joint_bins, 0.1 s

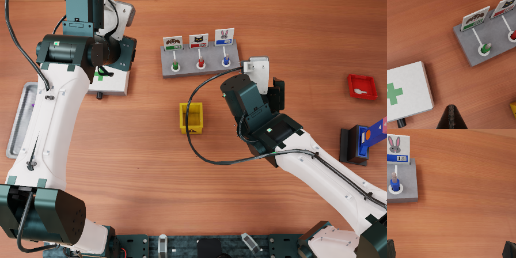R joints 35 85 56 -17 40 17, 374 -118 185, 81 -21 -55, -10 -97 23, 77. L joints -6 97 95 -53 7 11, 433 189 245, 55 -18 -82, -32 -95 0, 0. Camera 22 29 897, 32 1 -95, -1 -100 -1

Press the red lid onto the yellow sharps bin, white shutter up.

110 124 135 111 115 120 207 128 128 128 128 128 128 0
